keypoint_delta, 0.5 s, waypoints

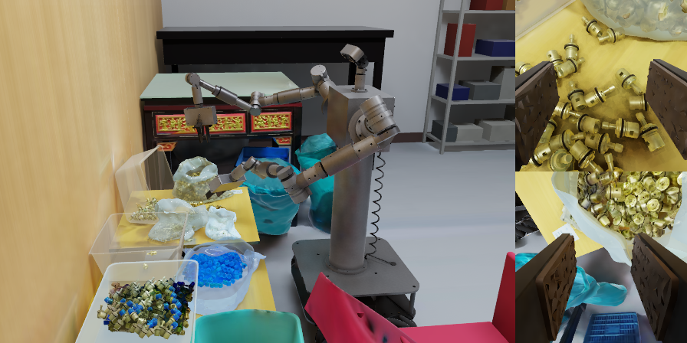R -259 617 2141, 13 99 -4, -94 13 31, 32. L -202 811 1913, -58 68 45, 70 14 70, 53. Camera 902, 0 34 94, 100 0 0

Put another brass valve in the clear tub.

R496499498497501504506500501 L541546519504497503506499514
